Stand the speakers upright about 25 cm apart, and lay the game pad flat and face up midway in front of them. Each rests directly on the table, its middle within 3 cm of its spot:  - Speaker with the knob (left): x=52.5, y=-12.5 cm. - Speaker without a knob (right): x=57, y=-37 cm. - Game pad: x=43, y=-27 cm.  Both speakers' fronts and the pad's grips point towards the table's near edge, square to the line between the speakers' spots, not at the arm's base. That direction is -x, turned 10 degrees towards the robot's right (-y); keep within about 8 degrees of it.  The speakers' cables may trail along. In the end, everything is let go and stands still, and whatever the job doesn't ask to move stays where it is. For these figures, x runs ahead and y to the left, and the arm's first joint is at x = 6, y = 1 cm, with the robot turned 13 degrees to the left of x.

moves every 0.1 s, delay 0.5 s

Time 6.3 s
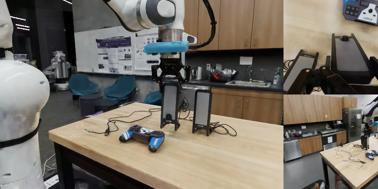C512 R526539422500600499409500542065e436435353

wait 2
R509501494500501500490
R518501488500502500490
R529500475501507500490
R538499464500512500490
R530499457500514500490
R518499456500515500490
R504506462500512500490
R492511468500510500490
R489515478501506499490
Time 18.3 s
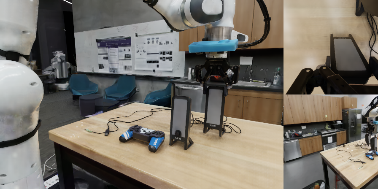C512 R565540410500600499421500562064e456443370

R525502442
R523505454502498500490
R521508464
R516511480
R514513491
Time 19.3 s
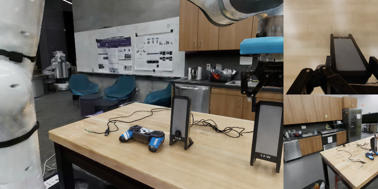C512 R579542364499600498422500562064e463444363

R508504502
R508504502502498498520
R507504502501499499520
R505504501500499499520
R503503501500500500514
R501500500500500500505
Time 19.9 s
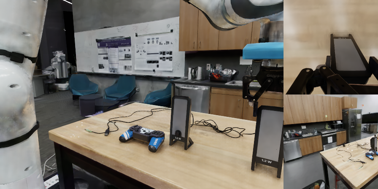C512 R580544363499600499422500562064e465445363

R499498500
R498496500
R497497500
R497498501
R496498501
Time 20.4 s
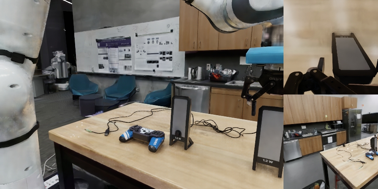C512 R582546364500600500421500561084e466446364

R496498501
R496499501
R496499500
R496499500
R496499500
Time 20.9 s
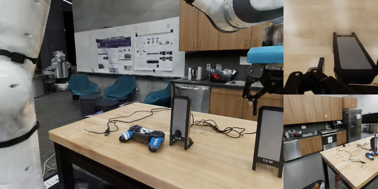C512 R582546364501600500421501561084e466447364

R496499500
R496499500
R496500500
R497501500
R498501500
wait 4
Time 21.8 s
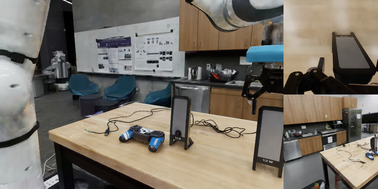C512 R582545364501600500421500561084e466446364

R501489500
R501478500
R499464501
R498453502499502500500
R488454509499506500500
R479460517498511500500
R462475529498518500500
R447487539498524500500
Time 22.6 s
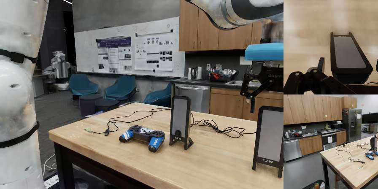C512 R581543364500600501421499561084e464445363

R434497544499530500500
R426500546499534500500
R425500545500539498500
R425500544500541497500
R426500542500543496500
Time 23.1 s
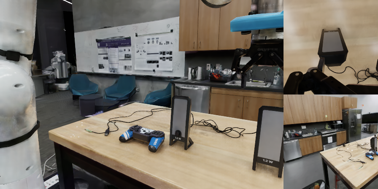C512 R574529370500600501428499569084e456441360

R426500541500544496500
R429504539499544495500
R431508538499544495500
R436519534499542495500
R441528530500539496500
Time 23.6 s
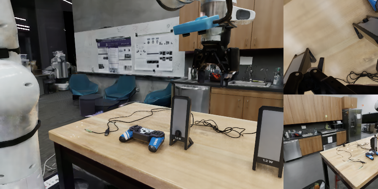C512 R547528389496600499465499594084e438436351

R449541524500536496500
R456550520501534497500
R466555515502529497500
R475555511502525498500
R485547506502520498500
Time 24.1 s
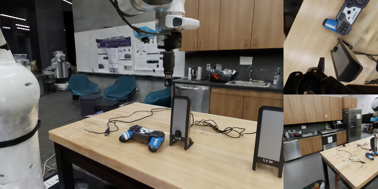C512 R519531405497600499517502598084e423435343

R493538504502516499500
R501524504502511499500
R506513504502507499500
R508506505502505499500
R508503505501504499500
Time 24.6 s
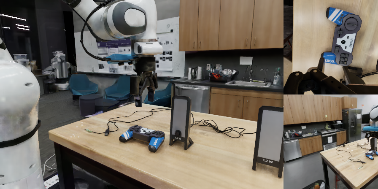C512 R502549411499600498550502586084e417436342

R508502506501503499500
R508502506
R507502505
R506502503
R504501503
